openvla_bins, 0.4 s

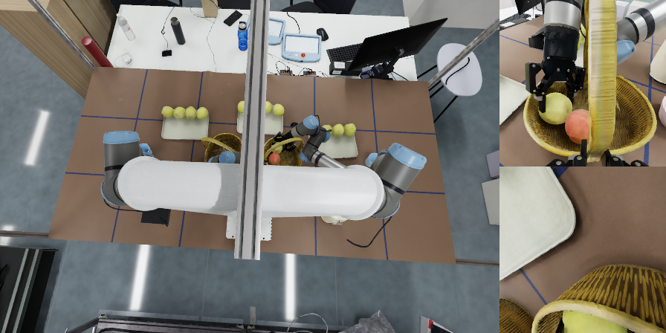R 172 -119 1646, -56 41 72, 74 63 22, 71. L 88 -40 1536, 68 1 73, 35 87 -34, 22. Camera 1587, 0 -29 -96

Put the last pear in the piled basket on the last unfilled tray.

132 120 116 137 133 119 90 128 128 128 128 128 128 0
